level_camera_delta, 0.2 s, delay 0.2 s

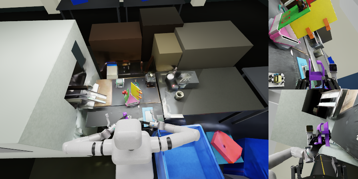R 2 1189 372, -98 -10 18, -4 95 32, 69. L -112 1193 427, 69 4 72, 33 -91 -26, 33. Camera 1330, -1 85 53, 100 2 0

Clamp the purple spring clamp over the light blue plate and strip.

R497503500501498508501 L541487486509498473467
